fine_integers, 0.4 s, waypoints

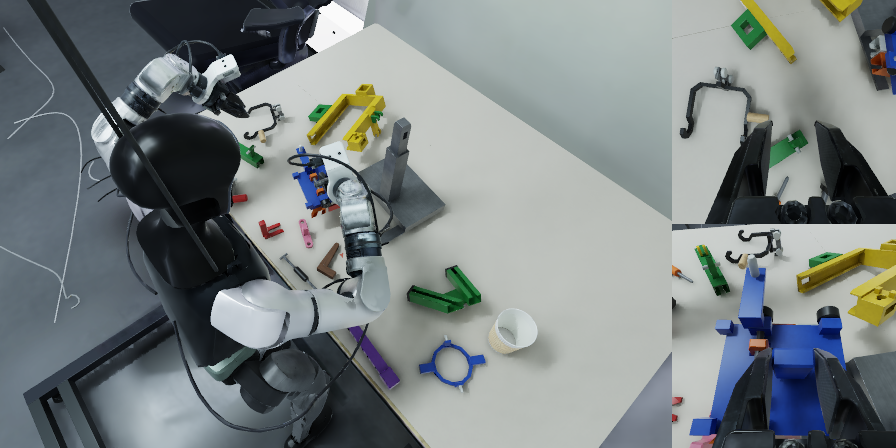R 320 83 111, 29 81 -51, 95 -31 5, 26. L 268 318 161, 61 -26 -74, -32 -94 7, 31. Camera -35 -357 824, 34 40 -85, 76 -65 0
32018,8334,11144,-18704,-14025,-11076,2599,26819,31808,16080,27444,-4161,10291,3093

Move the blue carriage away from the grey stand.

29335,14581,9915,-21569,-10924,-11877,0,26818,31801,16075,27438,-4143,10280,3192
